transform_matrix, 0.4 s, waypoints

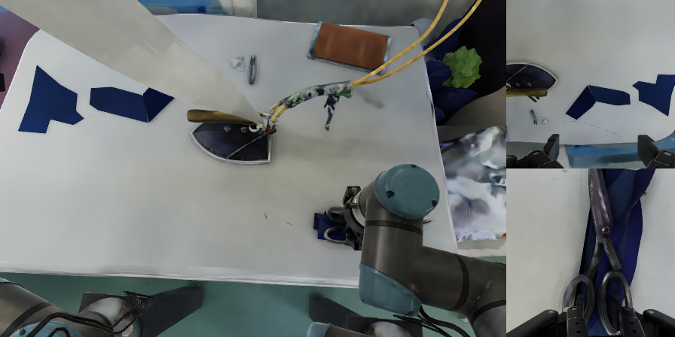R 284 -224 46, 0 0 -100, -100 -6 0, 34. L 372 362 432, 48 -3 -88, 2 100 -2, 88. Camera 173 -34 727, 33 6 -94, 8 -100 -4
right matrix: 0.065 -0.998 -0.003 0.284 -0.998 -0.065 -0.004 -0.224 0.003 0.003 -1.000 0.046; gripper: 0.034
left matrix: -0.877 0.019 0.481 0.372 0.006 1.000 -0.028 0.362 -0.481 -0.022 -0.876 0.432; gripper: 0.088

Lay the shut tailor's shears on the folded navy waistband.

right matrix: 0.064 -0.998 -0.004 0.275 -0.998 -0.064 -0.003 -0.214 0.003 0.005 -1.000 0.149; gripper: 0.075
